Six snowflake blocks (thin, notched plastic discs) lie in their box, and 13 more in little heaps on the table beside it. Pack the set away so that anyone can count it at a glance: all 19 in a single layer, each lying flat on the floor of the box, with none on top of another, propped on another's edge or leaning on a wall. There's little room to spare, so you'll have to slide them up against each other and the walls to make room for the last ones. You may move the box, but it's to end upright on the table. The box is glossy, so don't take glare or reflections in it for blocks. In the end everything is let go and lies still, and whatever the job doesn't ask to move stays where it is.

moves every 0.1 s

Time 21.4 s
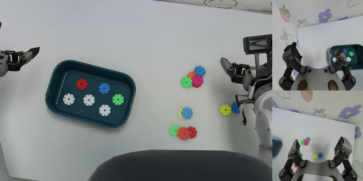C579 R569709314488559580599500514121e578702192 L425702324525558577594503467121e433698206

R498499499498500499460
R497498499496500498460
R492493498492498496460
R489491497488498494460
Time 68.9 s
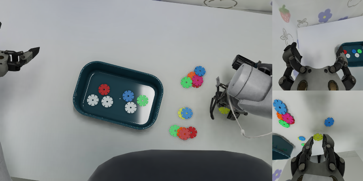C579 R562742285497600501589504455030e606617257 L425702324525558577594503467121e433698206

R461474508502497503490
R464479507502497503490
R479488504501497502490e485488505
R478491504501497502490e482489506
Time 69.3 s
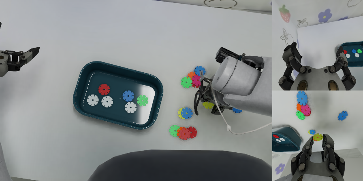C579 R550735287493600503591508458030e600614259 L425702324525558577594503467121e433698206

R473490504
R464491507502497502490
R461493508502497503490
R462497505501497503490
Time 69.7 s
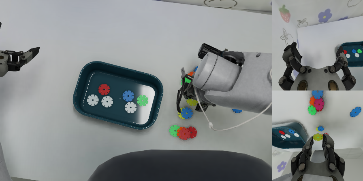C579 R537732289490599503592510461030e593613262 L425702324525558577594503467121e433698206

R461499505501497502490
R462500505501498502490e470502509
R461500505501497503490e470501508
R462500505502497502490
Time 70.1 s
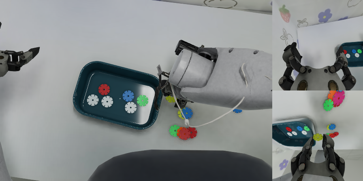C579 R522731291487599504592513464030e582614266 L425702324525558577594503467121e433698206

R461500504501497502490
R460500504501497502490
R461500505501498503490
R461500504501497503490
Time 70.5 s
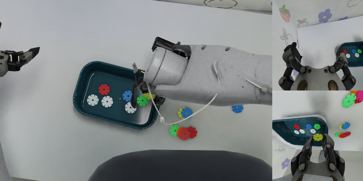C579 R508731293484599505593517467030e573617268 L425702324525558577594503467121e433698206

R461500504501497503490
R460500503501498503490e469505501
R460500503501498502490e468505499
R462501504502497502490
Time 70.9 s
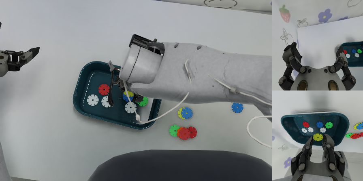C579 R493731295481598506593520470030e562619269 L425702324525558577594503467121e433698206

R461500504501497503490
R461500503501497503490
R460500504502498502490
R461504503501498502490
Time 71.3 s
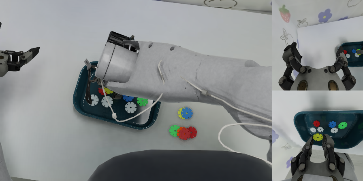C579 R479732298478597507594523474030e552624268 L425702324525558577594503467121e433698206

R461507504501497503490
R469515504501497503490
R476523504501498503490
R488526503501498502490e492530497
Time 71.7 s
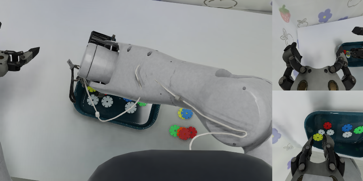C579 R468738300474596508594527478030e543632266 L425702324525558577594503467121e433698206

R494524502e498527498
R496519500
R497516501500500502490
R498513502
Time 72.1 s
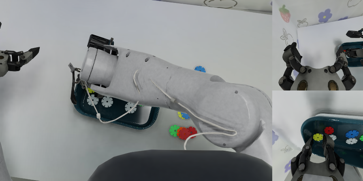C579 R466745300472596508594528479030e542640266 L425702324525558577594503467121e433698206

R500512501
R499507501
R499506500e503511499
R499506502e504512499
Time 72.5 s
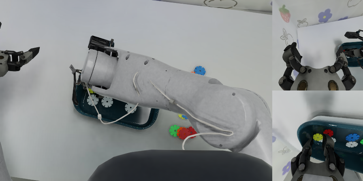C579 R467748301473596508594528480030e542644265 L425702324525558577594503467121e433698206

R498504500
R499504501
R499505501500500501490
R499504501
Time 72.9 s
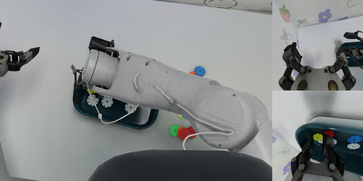C579 R466750301472596507593529479030e542646265 L425702324525558577594503467121e433698206

R500504500
R500505501
R500504501
R500502501
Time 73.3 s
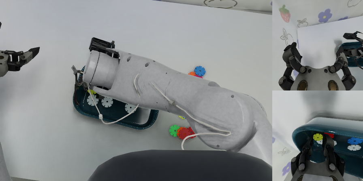C579 R466751301472596507593529479030e541647264 L425702324525558577594503467121e433698206

hold
hold
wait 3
R500500500501499500514
hold
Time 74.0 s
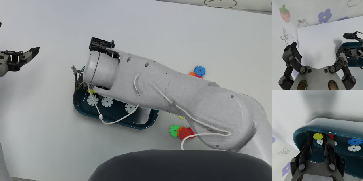C579 R466751301472596508594529480037e541647264 L425702324525558577594503467121e433698206

hold
R500499501500500500492
R500493500500500500491
R501487500500500499494
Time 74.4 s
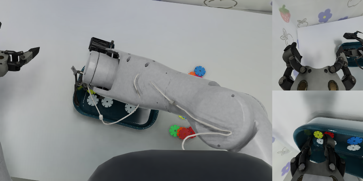C579 R466750301472596508594529481034e542645265 L425702324525558577594503467121e433698206

R501471498500500499506
R501458496500499499506e517477510
R511456496500498498500e524474511
R520462496499498498500
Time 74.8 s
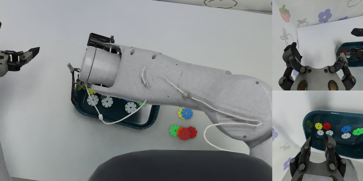C579 R470736299476597507595525482040e549637268 L425702324525558577594503467121e433698206

R529476497
R533487498500499498500
R536495498e524478504
R537497498500499498500e521477502
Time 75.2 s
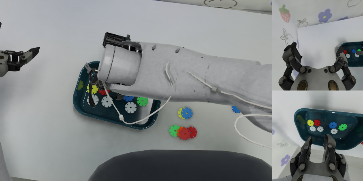C579 R482732296477597506596523484040e559629270 L425702324525558577594503467121e433698206

R540499500501499497500
R537499499500499497500
R537499498
R537499498500499498500
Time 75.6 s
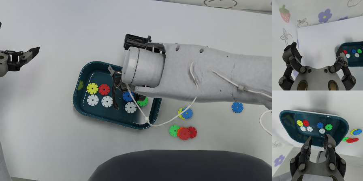C579 R497732295481598506597520486040e568623270 L425702324525558577594503467121e433698206

R538499498500499498500e518481497
R537499498500499498500e516481496
R538499499500499497500
R537499498499499497500
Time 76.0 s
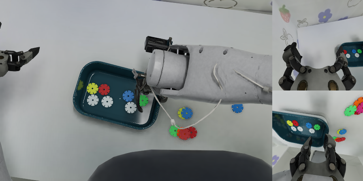C579 R511732294483598505598517488040e576617268 L425702324525558577594503467121e433698206

R537499497
R536499498500499498500
R537499497
R536499497500499498500
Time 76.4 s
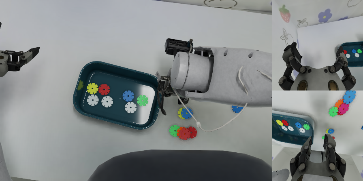C579 R525732292486599504598514490040e584613265 L425702324525558577594503467121e433698206

R537499497499499497500
R536499497
R537499498500499498500
R537499497
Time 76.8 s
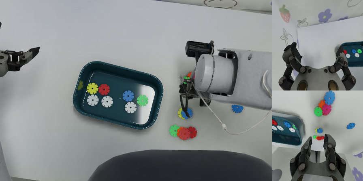C579 R540732291489599504599511492040e592610262 L425702324525558577594503467121e433698206

R536500497499500498500e524498490
R536502497499500498500e524500490
R535506497499500498500
R535508496499499498500
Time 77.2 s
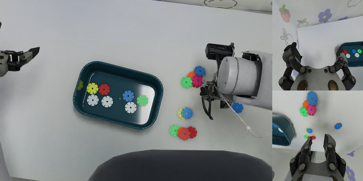C579 R554733289492600502599508493040e599609258 L425702324525558577594503467121e433698206

R533512496500499498500
R532515496500500498500
R528518496499500498500e514512496
R526519497499499498500e512515498
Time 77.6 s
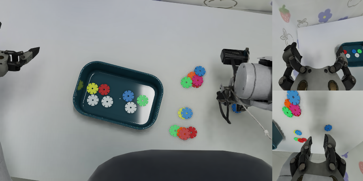C579 R566739287495600502600505495040e603612256 L425702324525558577594503467121e433698206

R520517497
R517515497499500499500
R514512498
R512511499
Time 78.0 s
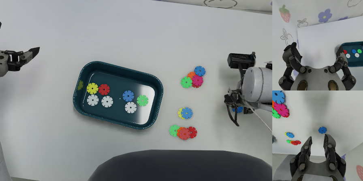C579 R572745286496600501600505496040e605615256 L425702324525558577594503467121e433698206

R510509499500500499500
R508508500
R505507500
R505506500
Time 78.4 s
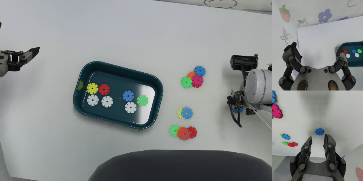C579 R575748286496600501600504496040e606617256 L425702324525558577594503467121e433698206

R503504500
R503504500
R503505500
R503506500
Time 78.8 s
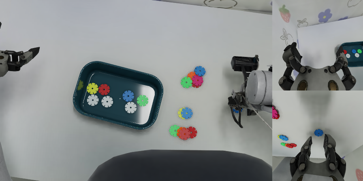C579 R576750286496600501600504496040e606618256 L425702324525558577594503467121e433698206

R503506500
R502504500
hold
hold
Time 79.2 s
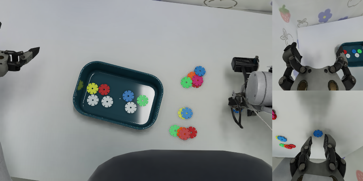C579 R576751286496600501600504496040e606619257 L425702324525558577594503467121e433698206

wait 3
R500505500
R499510500
R499511499
R498509500
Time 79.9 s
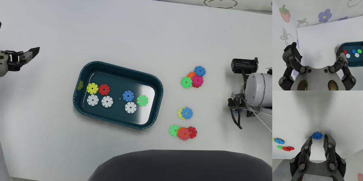C579 R577754285497600501600503496040e605622258 L425702324525558577594503467121e433698206

R498505501500500499482
R497502501500500499482
R499501500500500500488
R500501499500500500492
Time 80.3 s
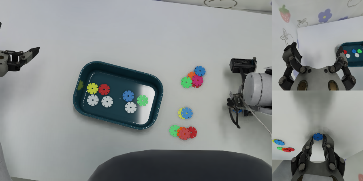C579 R576755286497600501600503496030e605622258 L425702324525558577594503467121e433698206

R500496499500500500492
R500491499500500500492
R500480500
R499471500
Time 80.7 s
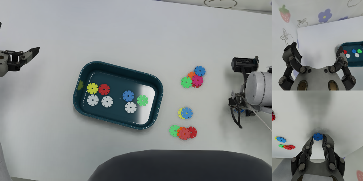C579 R576750286497600501600503496030e606619257 L425702324525558577594503467121e433698206

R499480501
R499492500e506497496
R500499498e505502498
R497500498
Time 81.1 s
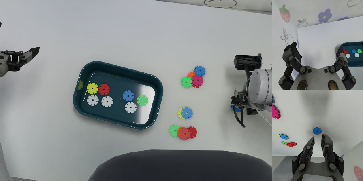C579 R577746286497600502600503496022e608616255 L425702324525558577594503467121e433698206

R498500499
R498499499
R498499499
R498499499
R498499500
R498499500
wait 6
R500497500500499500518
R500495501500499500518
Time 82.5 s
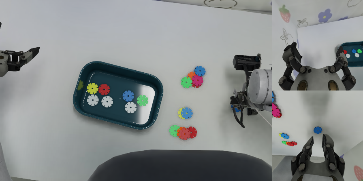C579 R576746286497600501600503496033e608616255 L425702324525558577594503467121e433698206

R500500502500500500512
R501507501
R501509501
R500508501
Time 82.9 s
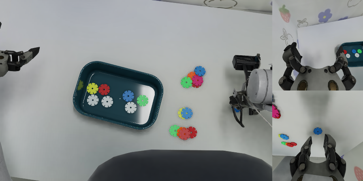C579 R576747286497600501600503496040e607617255 L425702324525558577594503467121e433698206

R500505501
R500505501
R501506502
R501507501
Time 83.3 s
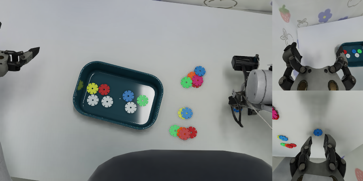C579 R576749286497600501600503496040e607619256 L425702324525558577594503467121e433698206

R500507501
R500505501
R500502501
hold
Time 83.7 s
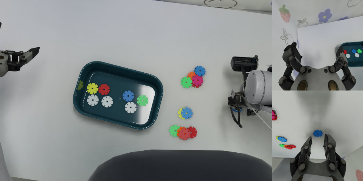C579 R576751286497600501600503496040e606620257 L425702324525558577594503467121e433698206

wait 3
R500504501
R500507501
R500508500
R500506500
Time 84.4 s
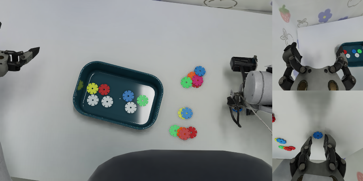C579 R576753286497600501600503496040e606622257 L425702324525558577594503467121e433698206

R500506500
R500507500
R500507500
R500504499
